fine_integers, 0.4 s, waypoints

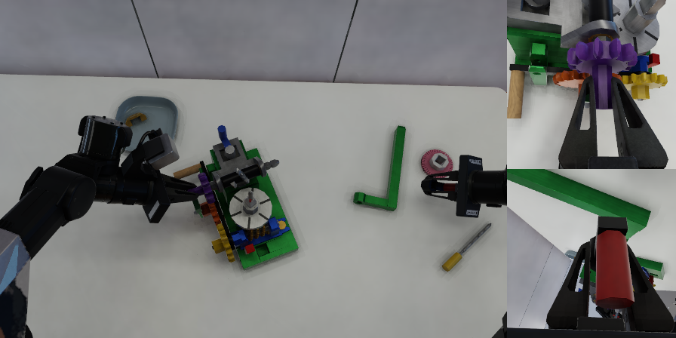R 379 -322 77, 29 61 -74, -95 6 -32, 23. L 332 121 139, 16 -78 -61, -89 -38 26, 16. Camera 71 4 894, 38 1 -93, 3 -100 0
37932,-32228,7748,-17578,16713,2910,2314,33214,12072,13907,20327,-11560,7595,1593

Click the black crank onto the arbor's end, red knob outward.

39787,-29507,9413,-19873,11748,896,0,33300,11806,13907,20068,-10671,6673,0
